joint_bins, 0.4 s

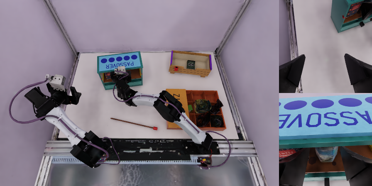R joints 58 144 105 42 51 -1, 450 175 148, 99 13 3, 13 -99 -3, 71. L joints 52 58 56 -44 54 41, 246 419 242, 89 -18 -43, -20 -98 1, 90. Camera -159 29 954, 49 3 -87, 1 -100 -2

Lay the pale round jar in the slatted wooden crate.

127 129 131 126 127 128 202 128 128 128 128 128 128 254
